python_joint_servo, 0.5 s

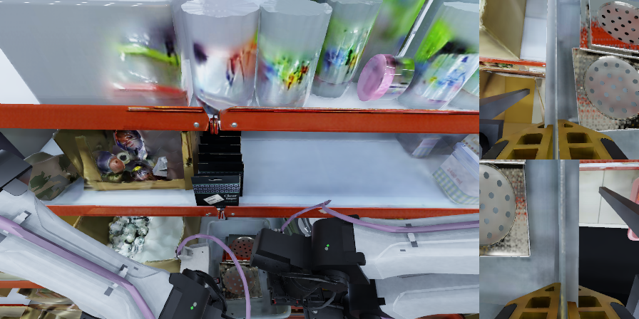R joints 76 59 24 -46 -3 75, 29 -78 330, -1 15 -99, 2 -99 -15, 2. L joints -107 70 26 -51 -28 -116, 36 85 335, 47 -6 -88, 10 -99 13, 2. Camera -96 22 874, 70 -2 -72, 0 -100 2
right.servo_j([1.320, 1.033, 0.413, -0.803, -0.052, 1.303])
right.gripper.move(0.002)
left.servo_j([-1.869, 1.225, 0.450, -0.889, -0.491, -2.030])
left.gripper.move(0.002)

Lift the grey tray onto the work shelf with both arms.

right.servo_j([1.592, 0.920, 0.592, -1.189, -0.024, 1.756])
right.gripper.move(0.000)
left.servo_j([-1.955, 1.093, 0.552, -1.015, -0.512, -1.979])
left.gripper.move(0.000)
